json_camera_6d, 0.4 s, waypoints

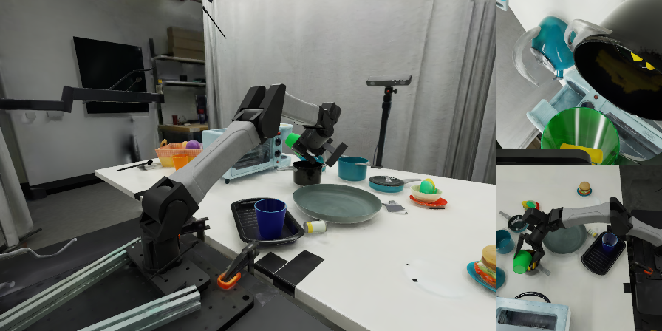R 196 -90 945, -5 26 96, -65 73 -23, 67. Camera 327, -3 -97 -26
{"arm": {"position": [0.196, -0.090, 0.945], "rotation": [0.761, 0.635, -0.134, -0.647, 0.726, -0.233], "gripper": 0.067}}

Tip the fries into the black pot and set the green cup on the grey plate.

{"arm": {"position": [0.205, -0.086, 0.939], "rotation": [0.573, 0.810, -0.123, -0.811, 0.539, -0.227], "gripper": 0.062}}
